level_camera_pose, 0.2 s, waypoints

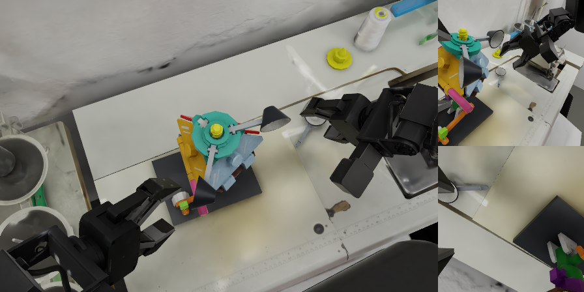R 187 675 298, -44 82 36, -73 -56 39, 63. L -70 532 107, 62 55 56, -17 79 -59, 68. Camera 799, 0 94 35, 100 0 0
R547669325456582536427444539063 L483633277562555556483579441068

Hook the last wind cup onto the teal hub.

R551680336496598521415485551069 L483633277562555555483579441069
